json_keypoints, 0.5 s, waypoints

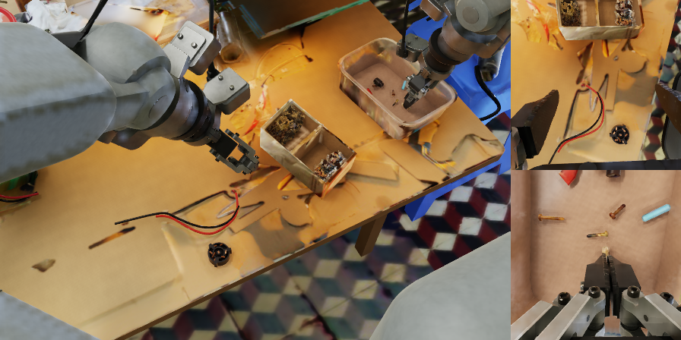R 508 -342 16, 18 5 -98, 26 -97 0, 5. L 444 55 201, 15 -42 -90, -94 -33 0, 79. Camera 29 231 845, 48 -25 -84, -45 -89 0
{"right": {"points": [486.0, -348.2, 134.0, 504.4, -330.4, 16.1, 510.8, -354.5, 16.1]}, "left": {"points": [426.1, 104.7, 308.3, 397.1, 38.1, 200.6, 490.7, 71.2, 200.7]}}

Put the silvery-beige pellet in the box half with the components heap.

{"right": {"points": [486.1, -348.2, 133.9, 505.1, -332.8, 16.0, 510.2, -352.1, 16.0]}, "left": {"points": [410.7, 144.0, 331.4, 382.7, 74.0, 225.4, 477.0, 107.9, 225.5]}}
